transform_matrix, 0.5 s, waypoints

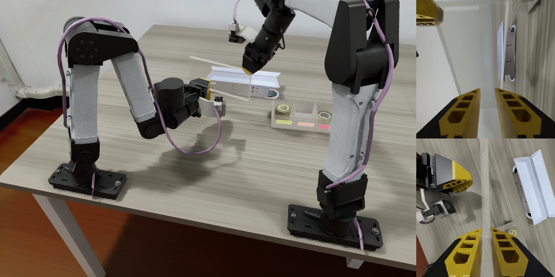R 328 -64 215, 13 37 -92, 95 -30 2, 11. L 319 57 143, 95 -32 -2, -2 0 -100, 23. Camera -412 -124 608, 73 18 -66, 23 -97 -1
right matrix: 0.269 0.954 0.133 0.328 0.878 -0.300 0.372 -0.064 0.395 0.017 -0.919 0.215; gripper: 0.011
left matrix: -0.322 -0.024 0.946 0.319 -0.947 0.003 -0.322 0.057 0.005 -1.000 -0.024 0.143; gripper: 0.023

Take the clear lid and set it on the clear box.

right matrix: -0.032 0.873 0.487 0.344 0.913 -0.174 0.370 -0.145 0.408 0.456 -0.791 0.212; gripper: 0.000
left matrix: -0.256 -0.327 0.910 0.314 -0.914 -0.225 -0.338 0.051 0.315 -0.918 -0.241 0.143; gripper: 0.024
